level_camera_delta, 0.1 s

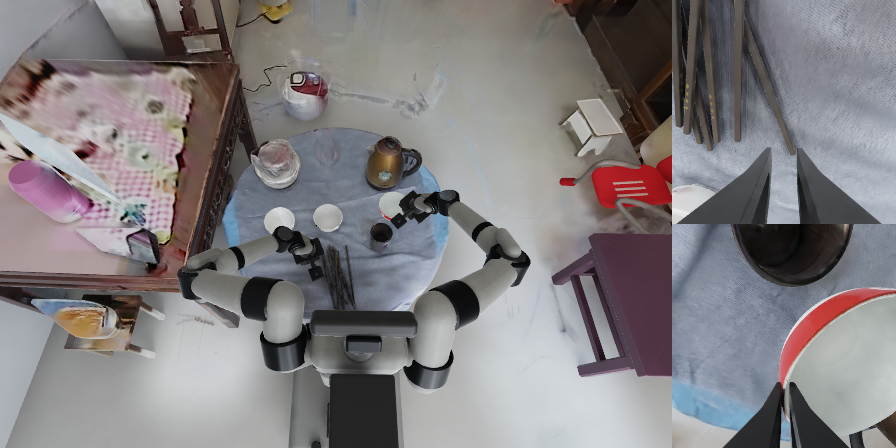R 262 1119 647, -18 96 20, -64 -27 73, 5. L -87 1191 499, 6 100 4, -93 7 -37, 16. Camera 1279, 0 88 48, 100 0 0

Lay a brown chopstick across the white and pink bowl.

R519503502501499501495 L510499494499502502499
